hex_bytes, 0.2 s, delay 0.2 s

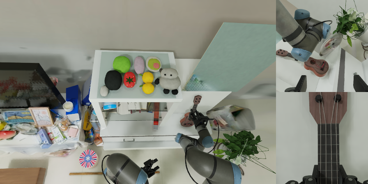R 558 1165 515, -3 32 95, 100 -2 3, 32. L 240 1227 113, 87 6 49, 25 80 -54, 75. Camera 1774, 7 86 50, 100 -8 0

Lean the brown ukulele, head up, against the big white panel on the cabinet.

80080080080080080033580080080080080080023F
